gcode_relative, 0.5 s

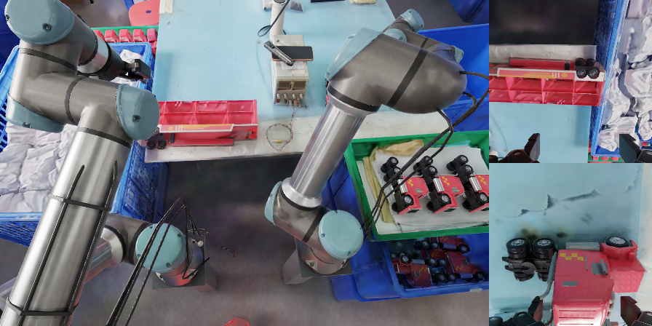R 634 -404 97, 9 49 -87, -98 18 -1, 87. L 368 287 414, 48 -1 -88, 1 100 0, 87. Camera -163 25 930, 47 -3 -88, -7 -100 -1

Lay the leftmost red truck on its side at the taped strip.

T1 G91 G1 X0.4 Y1.2 Z-4.6 A0.0 B0.0 C0.0 S87.6
